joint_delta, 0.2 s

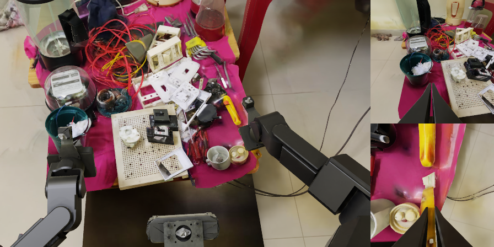R joints -46 34 61 -75 -57 -18 62, 538 -221 41, 33 9 -94, 29 -96 1, 11. L joints 18 -40 -40 120 27 48 -45, 454 237 202, 91 0 -41, 0 -100 0, 2. Camera -110 10 1094, 56 -3 -83, -6 -100 0

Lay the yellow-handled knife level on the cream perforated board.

R483512488463496490518494 L500500500500500500500501
